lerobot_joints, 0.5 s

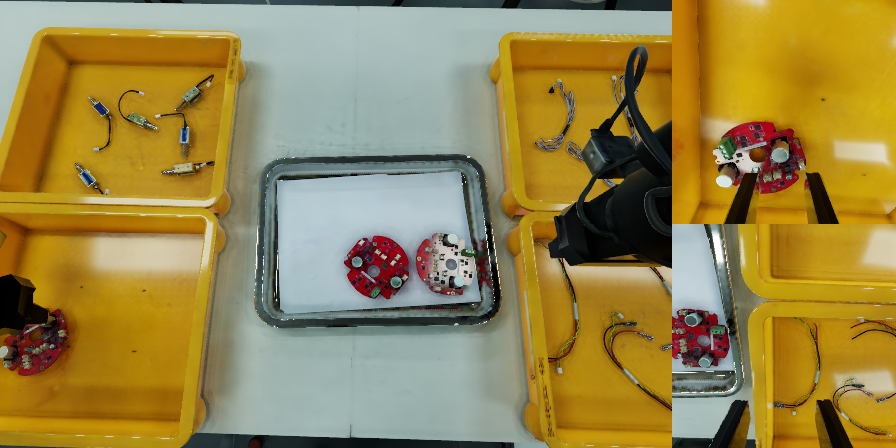R joints -31 -74 34 -128 -59 80 -35, 238 -271 138, -1 0 -100, 4 -100 0, 47. L joints 5 87 -22 -108 76 47 57, 145 427 64, -9 -8 -99, 24 -97 6, 33. Camera 125 11 589, 29 1 -96, 2 -100 -1
{"right_j1.pos": -31.4, "right_j2.pos": -73.5, "right_j3.pos": 34.2, "right_j4.pos": -127.8, "right_j5.pos": -59.0, "right_j6.pos": 80.2, "right_j7.pos": -34.9, "right_grip.pos": 99, "left_j1.pos": 4.9, "left_j2.pos": 87.4, "left_j3.pos": -21.8, "left_j4.pos": -108.2, "left_j5.pos": 75.5, "left_j6.pos": 47.0, "left_j7.pos": 56.6, "left_grip.pos": 68}

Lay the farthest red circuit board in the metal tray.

{"right_j1.pos": -31.4, "right_j2.pos": -73.5, "right_j3.pos": 34.2, "right_j4.pos": -127.8, "right_j5.pos": -59.0, "right_j6.pos": 80.2, "right_j7.pos": -34.9, "right_grip.pos": 99, "left_j1.pos": -1.0, "left_j2.pos": 78.9, "left_j3.pos": -26.4, "left_j4.pos": -100.7, "left_j5.pos": 71.3, "left_j6.pos": 48.8, "left_j7.pos": 60.0, "left_grip.pos": 0}
